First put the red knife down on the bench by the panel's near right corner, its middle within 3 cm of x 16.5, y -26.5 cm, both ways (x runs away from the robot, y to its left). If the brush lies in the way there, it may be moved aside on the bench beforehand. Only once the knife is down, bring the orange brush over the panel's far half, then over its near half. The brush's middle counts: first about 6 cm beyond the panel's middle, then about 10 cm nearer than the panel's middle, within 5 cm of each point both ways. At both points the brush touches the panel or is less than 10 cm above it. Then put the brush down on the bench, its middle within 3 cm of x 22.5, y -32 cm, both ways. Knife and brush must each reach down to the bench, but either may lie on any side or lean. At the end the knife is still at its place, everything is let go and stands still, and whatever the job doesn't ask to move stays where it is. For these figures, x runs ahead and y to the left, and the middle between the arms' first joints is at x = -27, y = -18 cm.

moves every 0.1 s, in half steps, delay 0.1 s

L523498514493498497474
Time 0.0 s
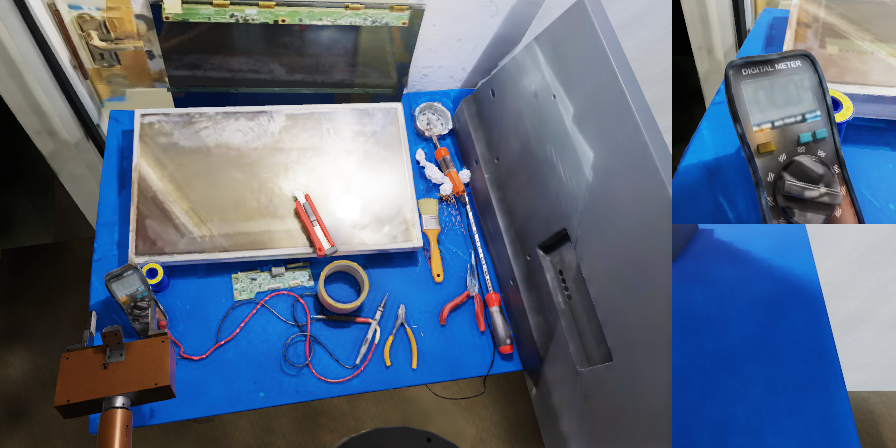C566 R660720349484538591598498518084e695701201 L432715307480535592598501521083e465705160

L542496525485494495474
L552492533482494495493e507526567
L555492534482494495500e488526571
L550492534483494496500
L550492534485494495500
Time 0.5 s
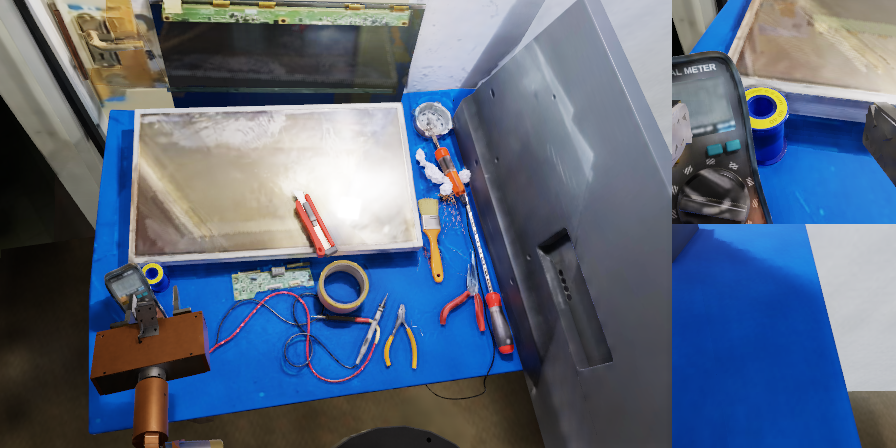C566 R660720349484538591598498518084e695701201 L446714314479548585597499524059e468710174

L553490535484494494500e497520592
L555492534482494495500e481518597
L552492533483494496500
L553488535482494495500
L553490535482494495500e501502606
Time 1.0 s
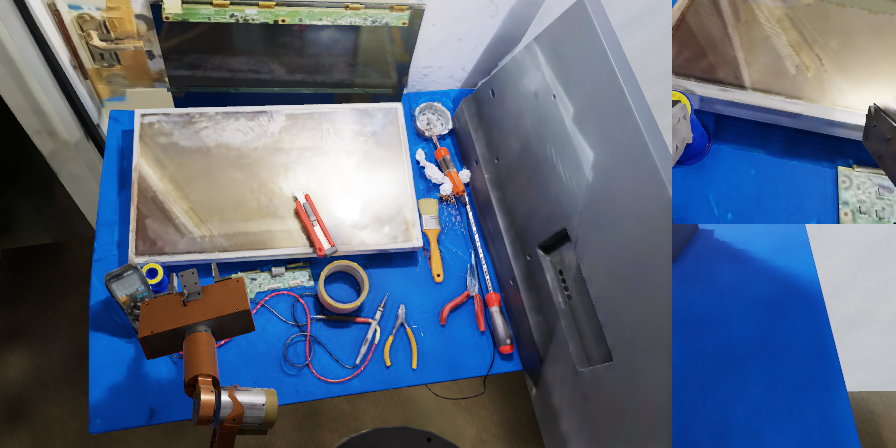C566 R660720349484538591598498518084e695701201 L461712323478562575596498529059e472715199

L553490535484494494500e486496604
L549490535483494496500
L551490536485494495500
L555490534484494494500e507480597
L555490534482494495500e496474602
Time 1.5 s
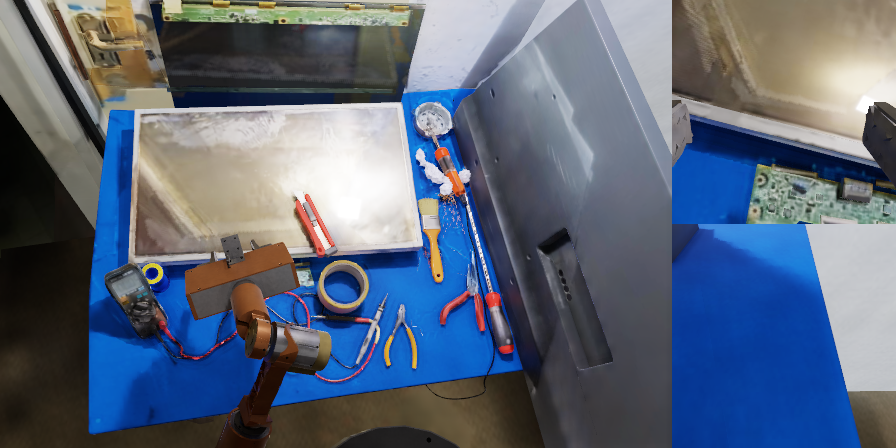C566 R660720349484538591598498518084e695701201 L480711333480576561594497535059e478711228

L549488535483494496500
L550488534484494494500
L557490535484494494500e514462586
L556490533482494495500e503458586
L549488533483494496500
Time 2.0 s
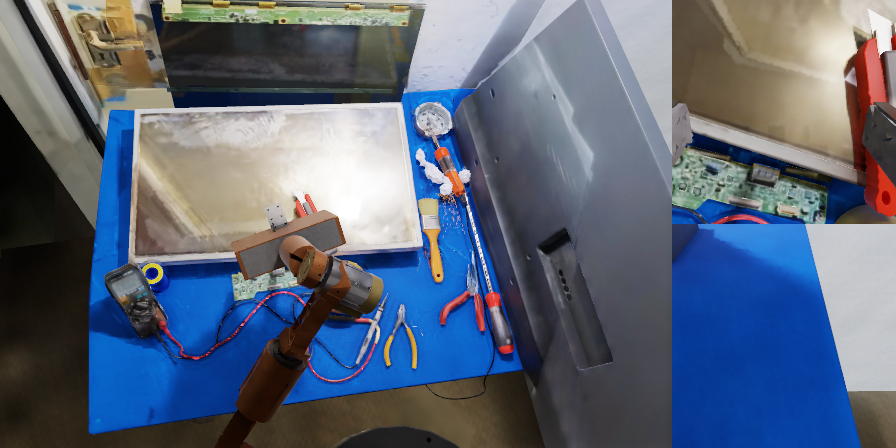C566 R660720349484538591598498518084e695701201 L493709341481585549592498539059e482703249

L546488532485494495500
L540492526488496496500e503462557
L529494520491496496500e486468552
L512496511494498499500
L511496510494498499500
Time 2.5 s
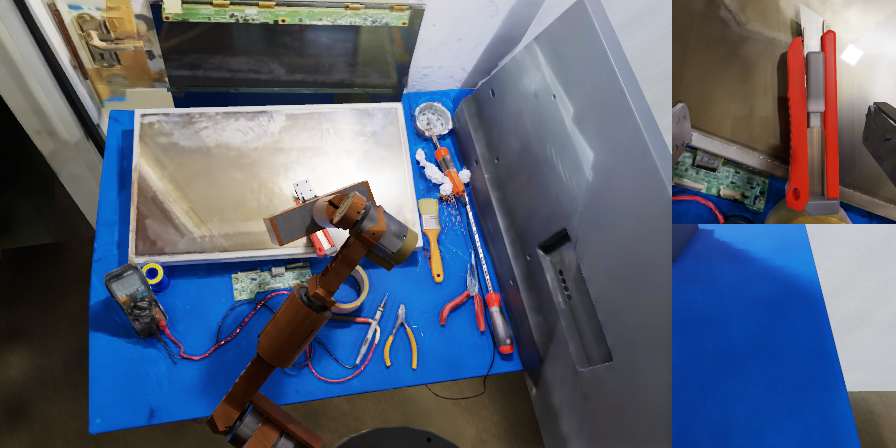C566 R660720349484538591598498518084e695701201 L505706349483591538590499543059e484693265

L513498509493498497500e483478532
L513496509494498499500e472478534
L505496508
L506498506497498499500
L505500504496498498500e479484523
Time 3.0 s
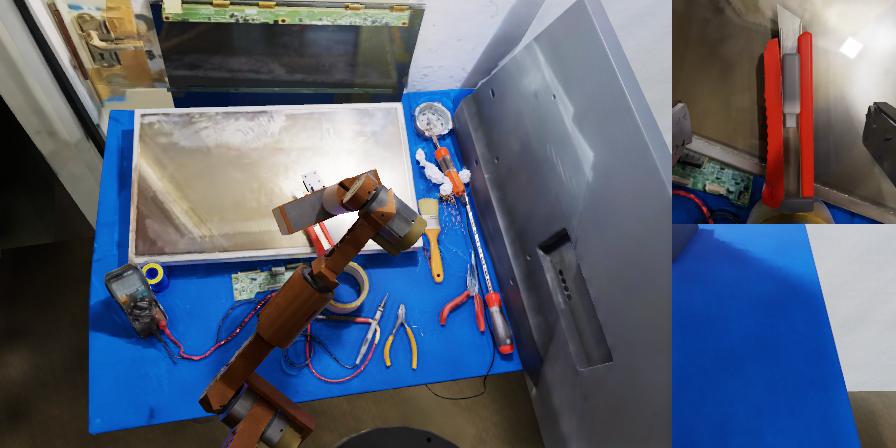C566 R660720349484538591598498518084e695701201 L508706351483592534590500544059e481689271

L505498504496498500500e468482528
L499498506
L503498505497498499500
Le479486518
Le474490514
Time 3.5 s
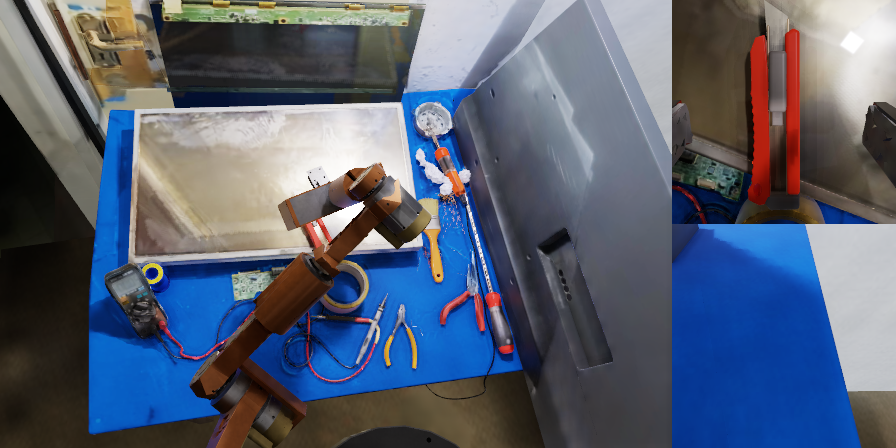C566 R660720349484538591598498518084e695701201 L511707351484594531590501544059e478686275

L493500500
L496500500
L496500500
L494500499
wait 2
L499518498495498496500
L498536497493498493500
L495552496490498492500
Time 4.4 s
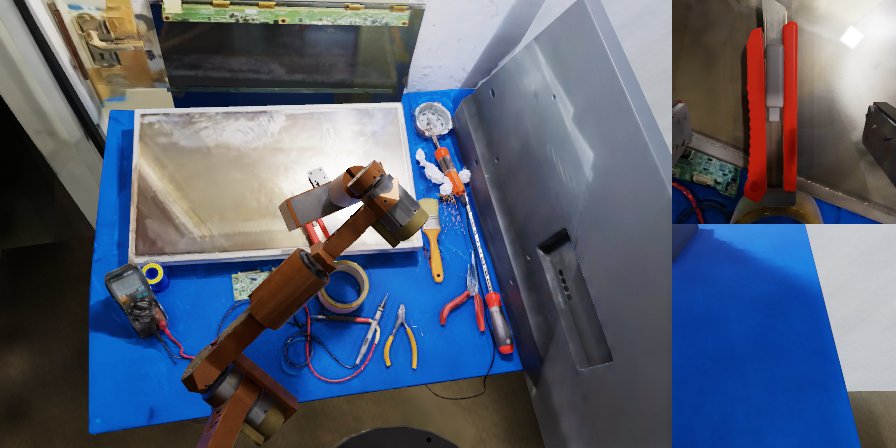C566 R660720349484538591598498518084e695701201 L510709352486595529589500545059e475685276

L495556496490498492500e464504499
L496542498493498493500e461498506
L492534503
L494528506
L495524503
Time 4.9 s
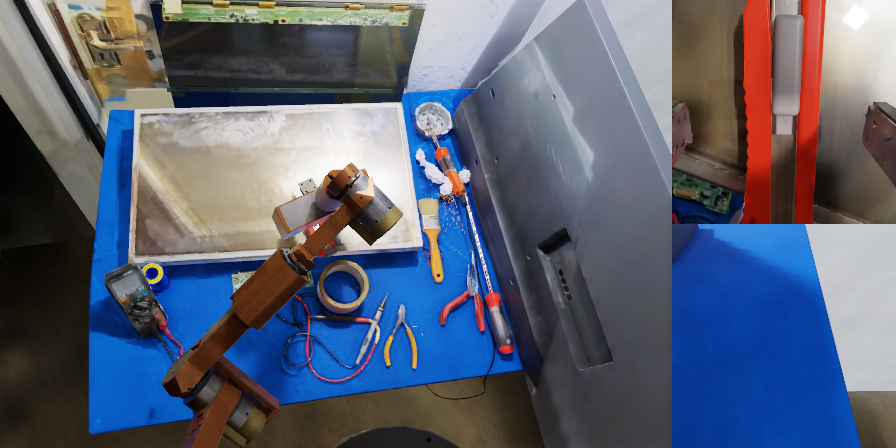C566 R660720349484538591598498518084e695701201 L509721352490597523588498547059e469686275

L497518502e477492508
L498516501e474490512
L495514503
L498510504
L499510503
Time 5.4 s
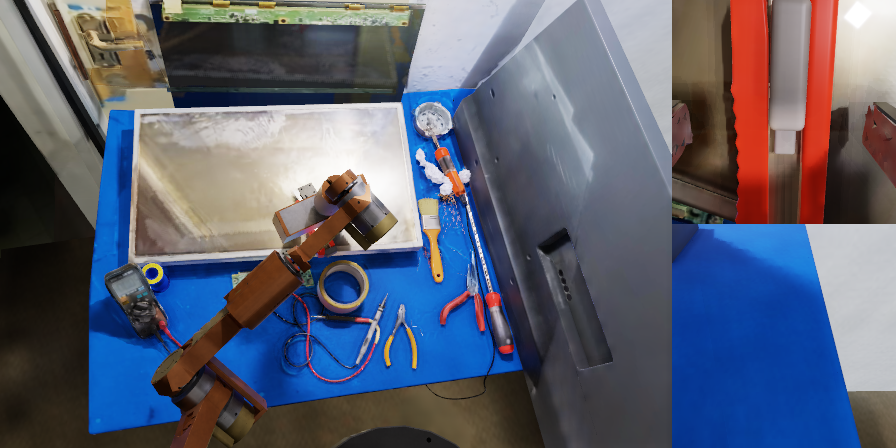C566 R660720349484538591598498518084e695701201 L509725352490597523588498547059e466686275

L498510501e484492508
L498510501e480490510
L497508502
hold
hold
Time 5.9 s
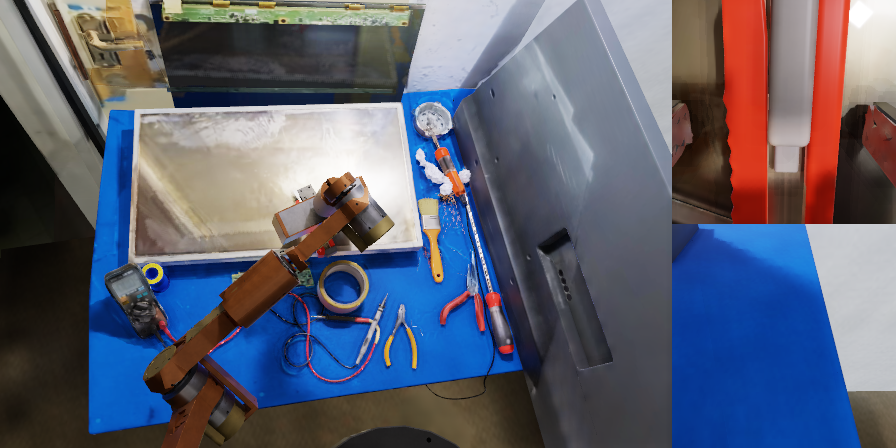C566 R660720349484538591598498518084e695701201 L508727353490597523588498547059e463685276

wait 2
L500502500497500499495
L500500500497500499495
L500500500500500500490
L500500500500500500490
L499500498500500500490
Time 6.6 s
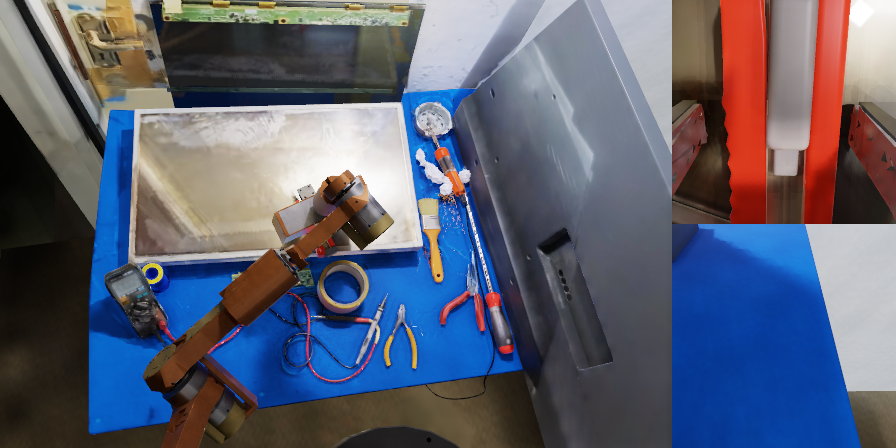C566 R660720349484538591598498518084e695701201 L508727353490597522588498547047e464685277

L500500500500500500490
L500500500500500500490
L500500500500500500490
L500500500500500500490
L500500500500500500495
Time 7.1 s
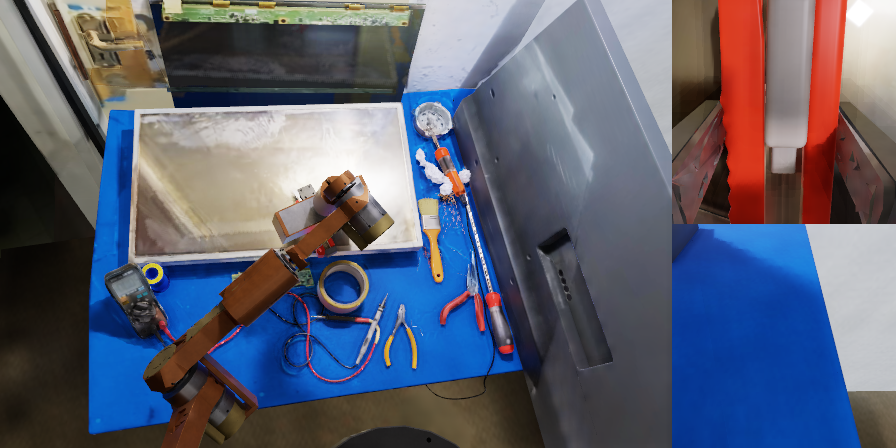C566 R660720349484538591598498518084e695701201 L509727353491597522588498547033e464685277

L500500500500500500495
L501476497500500500495
L503450493500500500505
L532444480501490502500
L560444467501480502500
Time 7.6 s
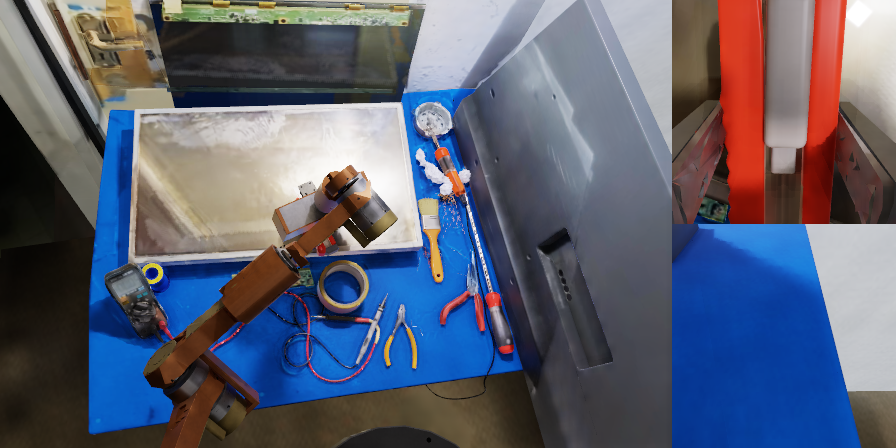C566 R660720349484538591598498518084e695701201 L510720350488597521586499551033e466683278

L568470466500480500500e546482513
L564496471501482502500e540484510
L561502473500482504500
L536502482499488503500
L539502483500490500500
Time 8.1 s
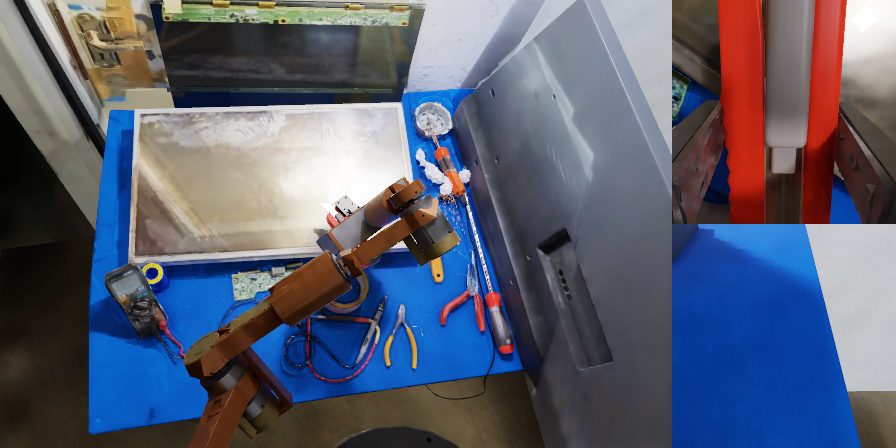C566 R660720349484538591598498518084e695701201 L527716342484597520577499564033e478680280

L552504474501482502500e531484508
L563504469501480502500e535476511
L535500485501490502500
L537500484500490500500
L549502476500484500500
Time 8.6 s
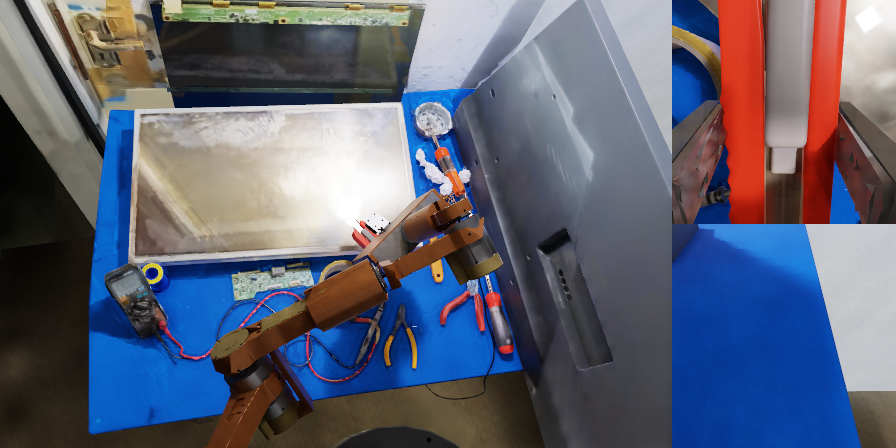C566 R660720349484538591598498518084e695701201 L537717337479596517565500576033e487677281

L547502477501486502500e526474512
L538502481499488503500e513468520
L521498492499494503500
L519498493500496500500
L519502493500494500500
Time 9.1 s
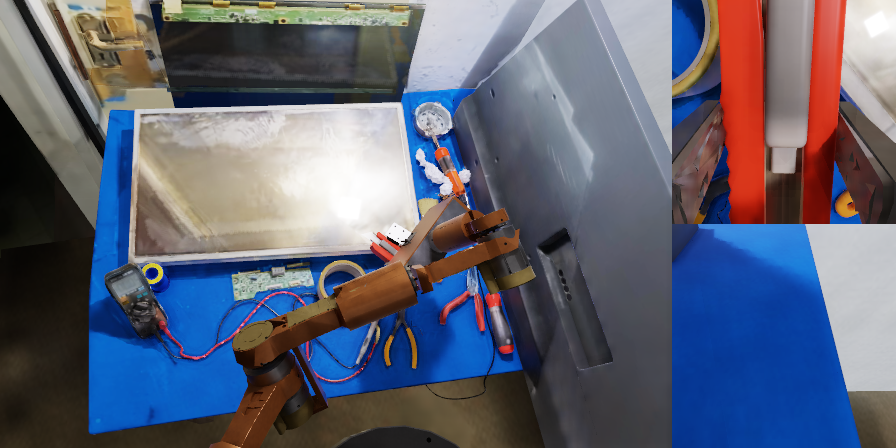C566 R660720349484538591598498518084e695701201 L547718332477596515558501581033e492672283

L516502492500494500500e499476517
L515500493e492470524
L509498499501496502500
L508498497
L507500496e495480515
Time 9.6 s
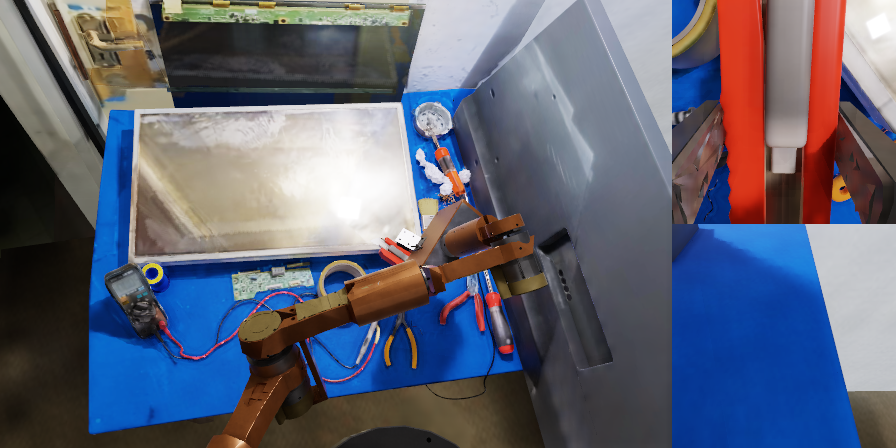C566 R660720349484538591598498518084e695701201 L550718331476596514554501584033e494668285

L510500496500496500500e493474519
L509498499
L504498500
hold
hold
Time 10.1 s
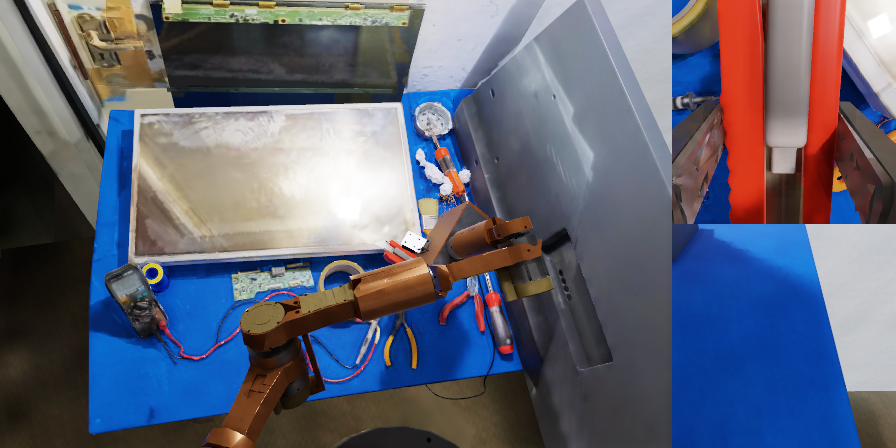C566 R660720349484538591598498518084e695701201 L552718330476596514553501585033e494665287

hold
L523514499496498493500
L548528498493496485500
L538548497492496488500
L521558499496498493500e500498500
L512554500e494494506
L504528502499500498500
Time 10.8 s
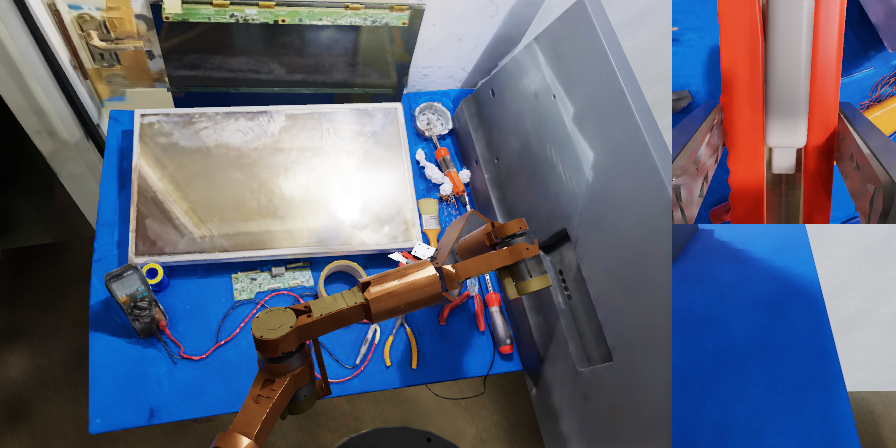C566 R660720349484538591598498518084e695701201 L561730329484598509551501586033e497665285

L500524500
L500530500
L500528500e497490507
L500522500e493484511
L500512500
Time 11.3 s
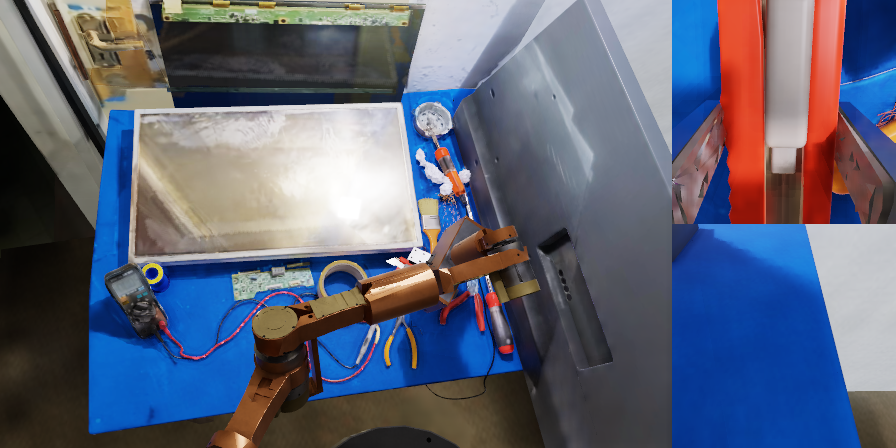C566 R660720349484538591598498518084e695701201 L561736329485598508551501586033e497665286

L498510501
L500512500
L500512500e498486511
L500510500e497480514
L500508500
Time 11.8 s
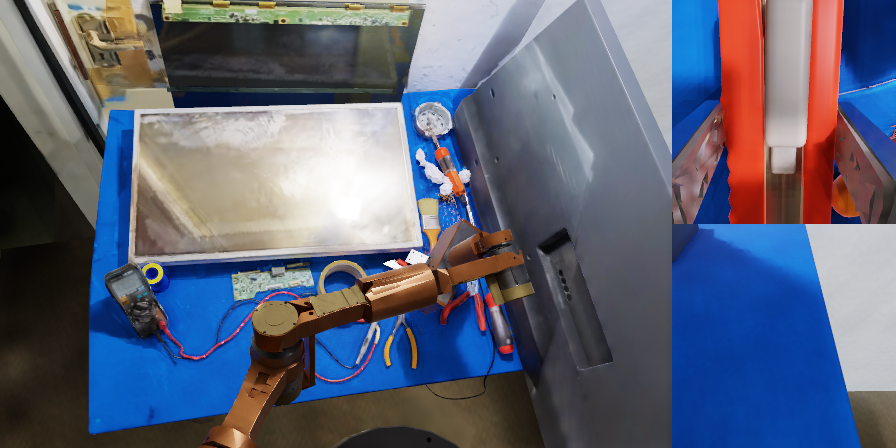C566 R660720349484538591598498518084e695701201 L561739330484598508551501586033e496663287

L498510501
L500508500
Le500488507
Le500488507
hold
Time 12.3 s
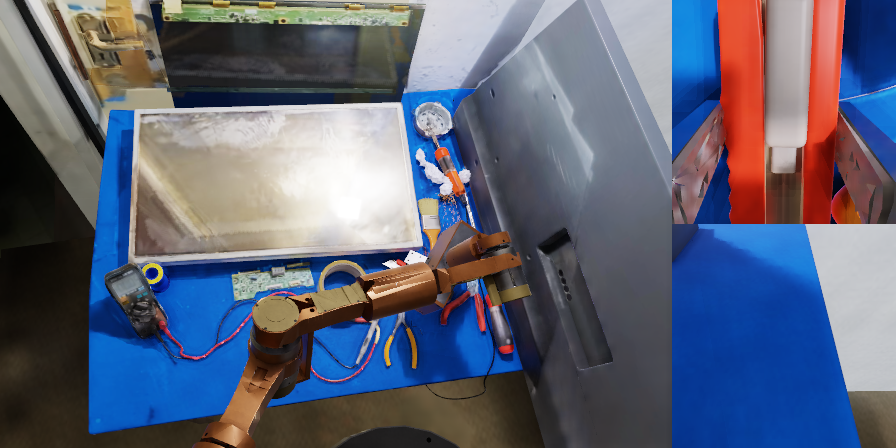C566 R660720349484538591598498518084e695701201 L561741330484598509551501586033e496662288

hold
hold
hold
hold
L500500500500500500514
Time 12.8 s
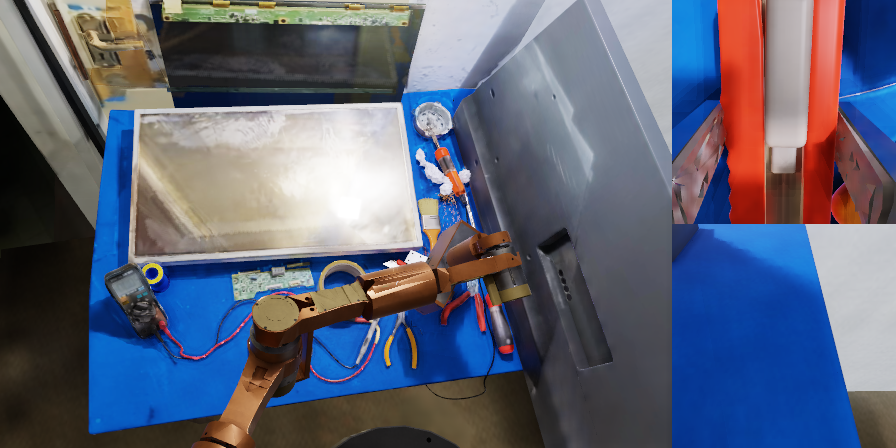C566 R660720349484538591598498518084e695701201 L561741330484598508551501586033e496662288

L500500500500500500513
hold
hold
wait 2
L500474500
L501446497
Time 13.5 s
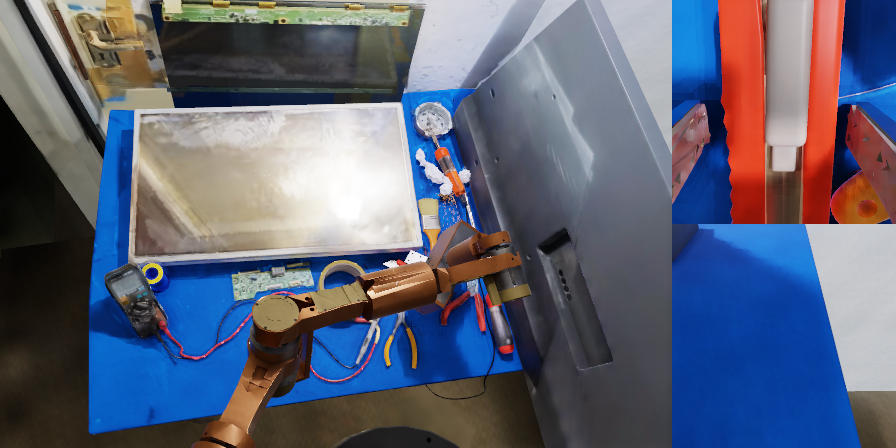C566 R660720349484538591598498518084e695701201 L561740329484598508551501586046e496661289

L505428504503510501500
L509420511504522502500
L514442515505530504500e501452523
L515464516507534503500e502458518
L515476516507536503500
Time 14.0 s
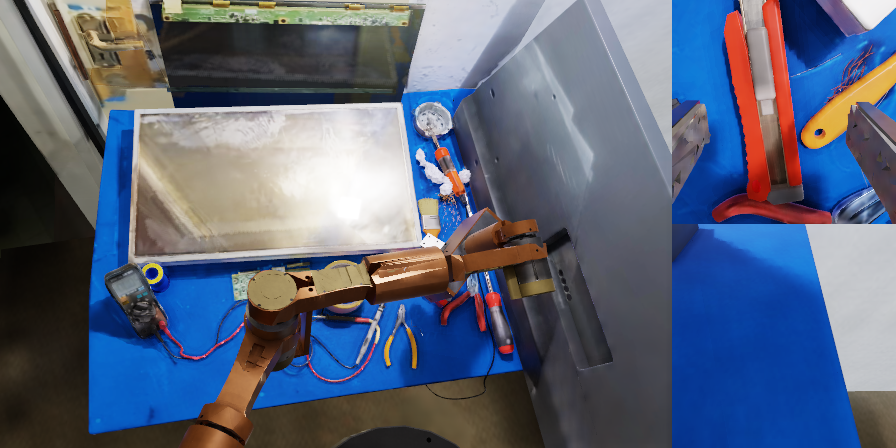C566 R660720349484538591598498518084e695701201 L564723331485598515568499573046e495651294

L513484517505534504500
L516486518505534504500
L516488518507534503500
L515490516507534503500
L515492516505536504500e498472511
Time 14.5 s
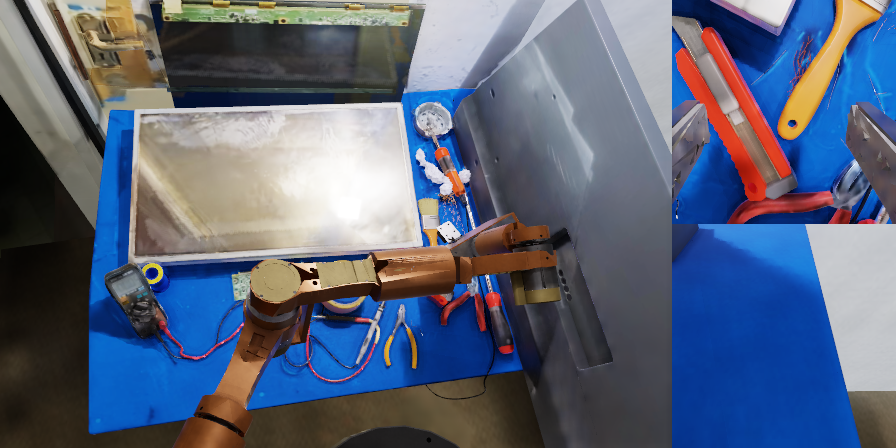C566 R660720349484538591598498518084e695701201 L568720335488596524587499549046e495647295

L516494518505536504500e498472511
L515494519507534503500
L513498517507534503500
L512500516507530503500
L509502511503518501500
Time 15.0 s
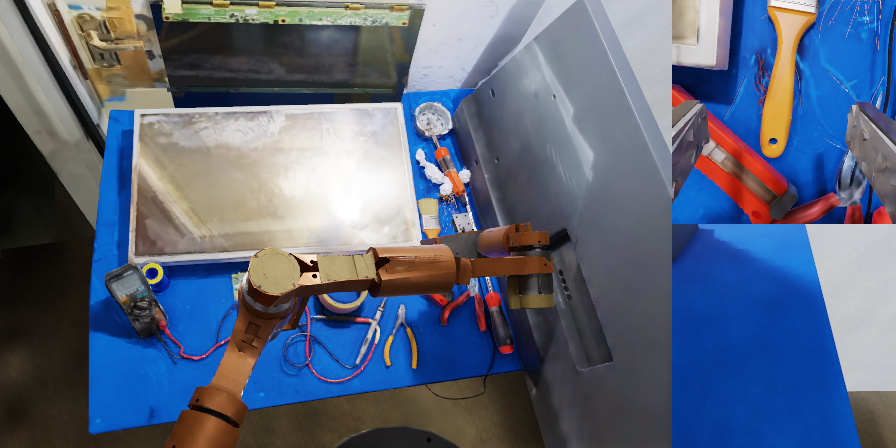C566 R660720349484538591598498518084e695701201 L572719340495594533599500514046e494643297

L505506504500510500500
L502510503501506502500
L502510503501504502500e502488503
L503510501500506500500e500486504
L502506503502506499500
